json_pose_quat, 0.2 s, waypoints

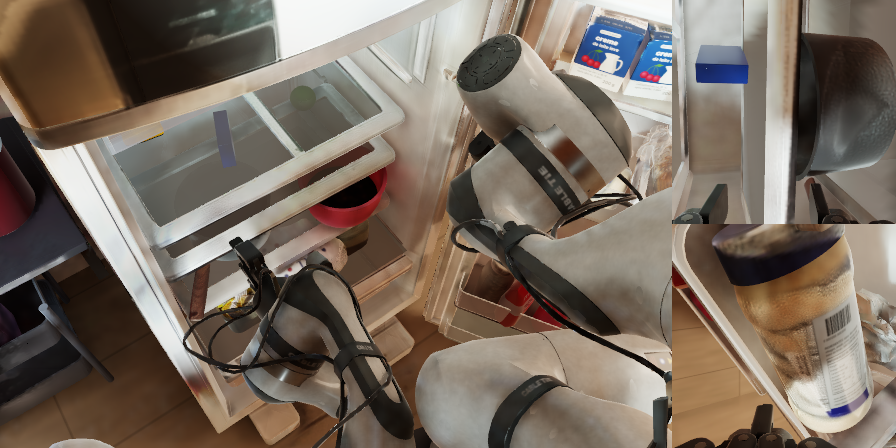R 228 -482 112, -10 -57 -82, 29 -80 52, 0. L 444 -18 -107, 94 23 -26, -25 -8 -96, 56. Camera -104 8 808, 51 -18 -84, -34 -94 0
{"right": {"position": [0.228, -0.482, 0.112], "rotation": [0.289, 0.944, 0.126, -0.093], "gripper": 0.000}, "left": {"position": [0.444, -0.018, -0.107], "rotation": [0.475, -0.630, 0.484, -0.378], "gripper": 0.056}}

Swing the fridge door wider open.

{"right": {"position": [0.231, -0.482, 0.117], "rotation": [0.292, 0.944, 0.126, -0.090]}, "left": {"position": [0.449, -0.024, -0.110], "rotation": [0.472, -0.625, 0.495, -0.377], "gripper": 0.055}}
